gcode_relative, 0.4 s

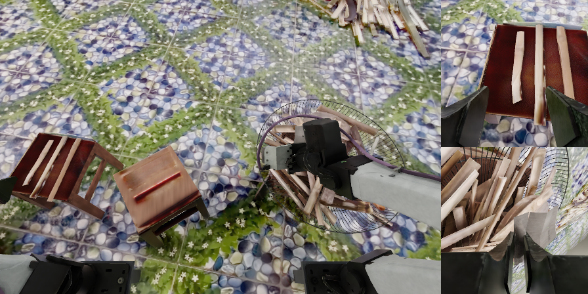R 333 -246 403, 62 10 -78, 77 9 63, 11. L 257 644 347, 97 -5 -25, -5 -100 0, 70. Camera 23 4 986, 47 -1 -88, 0 -100 2

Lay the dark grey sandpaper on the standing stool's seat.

T1 G91 G1 X0.5 Y0.8 Z-0.7 A-0.1 B-0.2 C0.0 S0.0
T2 G91 G1 X0.0 Y0.0 Z0.0 A0.0 B0.0 C0.0 S69.8
